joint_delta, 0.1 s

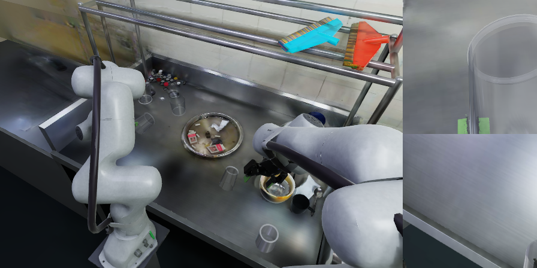R joints 23 -14 8 -152 32 136 -16, 327 -36 190, -12 32 -94, 40 -85 -34, 87. L joints 32 42 24 -117 -112 114 154, 500 722 40, 89 -12 -44, -16 -98 -6, 7. Camera -274 -129 984, 64 35 -69, 48 -88 0

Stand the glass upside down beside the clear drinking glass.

R515540475548590472435501 L467410535434560504455493
